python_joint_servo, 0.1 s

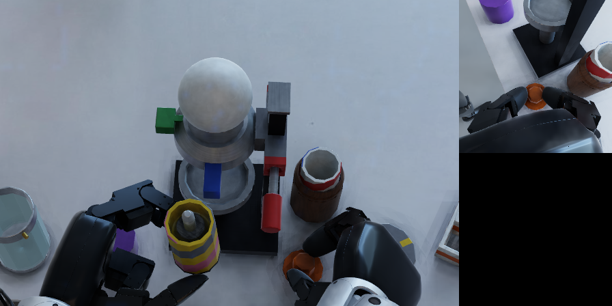R joints -32 -26 49 9 42 53 -61, 318 -70 31, 30 55 -78, 88 -47 1, 18, tips -14 63 126, -14 90 123, -50 35 57. L joints 0 0 -5 -21 14 29 -19, 278 32 158, 11 -99 -11, 99 11 1, 35, tips 7 59 126, 9 102 133, 44 38 56. Camera 4 -1 863, 46 1 -89, 2 -100 0
right.servo_j([-0.559, -0.449, 0.855, 0.163, 0.737, 0.930, -1.061])
right.gripper.move(0.018)
right.move_thumb(-0.014, 0.063, 0.126)
right.move_index(-0.014, 0.090, 0.123)
right.move_middle(-0.050, 0.035, 0.057)
left.servo_j([0.006, 0.007, -0.080, -0.367, 0.247, 0.514, -0.328])
left.gripper.move(0.035)
left.move_thumb(0.007, 0.059, 0.126)
left.move_index(0.009, 0.102, 0.133)
left.move_middle(0.044, 0.038, 0.056)

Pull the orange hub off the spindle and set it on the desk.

right.servo_j([-0.561, -0.433, 0.874, 0.222, 0.711, 0.883, -1.041])
right.gripper.move(0.000)
right.move_index(-0.014, 0.091, 0.123)
left.gripper.move(0.000)
